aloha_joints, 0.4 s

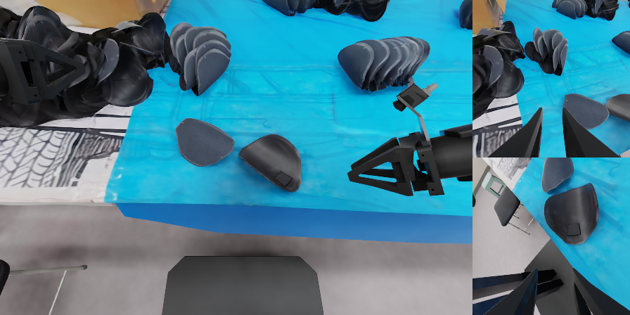R joints 0 51 7 -130 -90 -1 73, 371 -174 142, 11 76 -64, 63 -55 -54, 38. L joints 11 -46 6 133 61 17 -73, 493 276 245, 77 -36 -52, -34 -93 14, 22. Torso joints 100. Base. Camera 217 25 451, 50 0 -86, 0 -100 0
[0.190, -0.804, 0.108, 2.320, 1.068, 0.293, -1.266, 0.22, -0.003, 0.889, 0.125, -2.274, -1.567, -0.011, 1.275, 0.38, 0.100, 0.000, 0.000, 0.000]

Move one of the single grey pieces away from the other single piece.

[0.190, -0.804, 0.109, 2.320, 1.068, 0.293, -1.266, 0.22, -0.003, 0.889, 0.125, -2.274, -1.567, -0.011, 1.275, 0.38, 0.100, 0.019, -0.001, 0.001]
